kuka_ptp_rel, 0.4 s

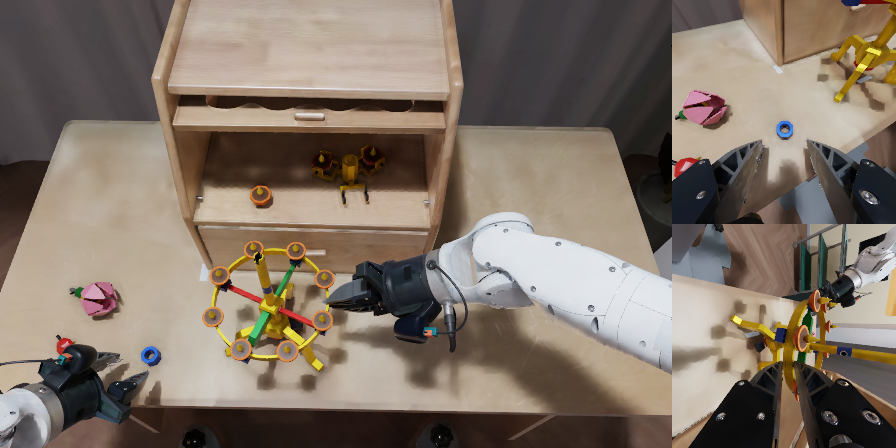R joints -3 -33 -27 -98 -32 -39 -2, 392 -41 150, 1 81 -59, 2 59 81, 13. L joints 33 3 17 -121 -68 7 7, 324 277 55, 56 -32 -76, -49 -87 1, 55. Camera 94 -45 861, 52 -1 -85, -1 -100 0

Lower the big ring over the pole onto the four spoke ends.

R: PTP_REL {A1 -0.64, A2 -0.40, A3 -0.10, A4 0.60, A5 -0.63, A6 0.25, A7 -0.72}
R: GRIP(0.0)
L: GRIP(55.2)
